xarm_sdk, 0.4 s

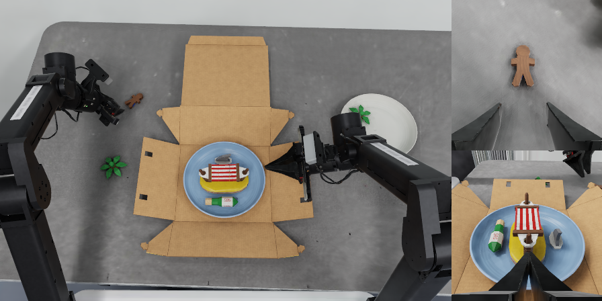R 334 -105 93, 0 94 -35, 100 0 1, 0. L 533 284 40, 40 -40 -83, -71 -71 0, 41. Camera -1 -2 848, 45 0 -89, 0 -100 0
right.set_servo_cartesian([333.8, -105.3, 93.0, 179.1, -69.7, 90.7])
right.set_gripper_position(0)
left.set_servo_cartesian([532.8, 284.1, 39.6, 179.8, -34.3, -44.8])
left.set_gripper_position(402)

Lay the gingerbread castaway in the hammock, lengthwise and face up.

right.set_servo_cartesian([333.7, -105.3, 92.8, 178.9, -69.6, 90.8])
left.set_servo_cartesian([553.0, 267.4, 16.7, 179.9, -34.8, -44.3])
left.set_gripper_position(384)
